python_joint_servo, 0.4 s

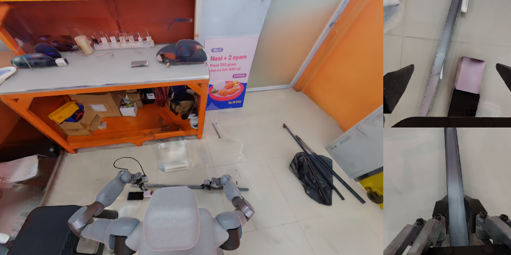R joints -41 59 -11 45 -2 21 -58, 404 -181 19, 6 68 -73, 100 -8 0, 21. L joints 39 -30 20 -81 -8 13 55, 410 306 144, 8 -38 -92, -98 -22 0, 101. Camera -50 -43 1510, 63 -4 -78, -5 -100 2
right.servo_j([-0.717, 1.026, -0.195, 0.784, -0.035, 0.361, -1.011])
right.gripper.move(0.021)
left.servo_j([0.673, -0.519, 0.354, -1.408, -0.136, 0.231, 0.957])
left.gripper.move(0.101)

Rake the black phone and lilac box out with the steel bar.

right.servo_j([-0.770, 1.021, -0.143, 0.840, 0.004, 0.255, -0.922])
right.gripper.move(0.000)
left.servo_j([0.625, -0.520, 0.433, -1.389, 0.005, 0.122, 1.028])
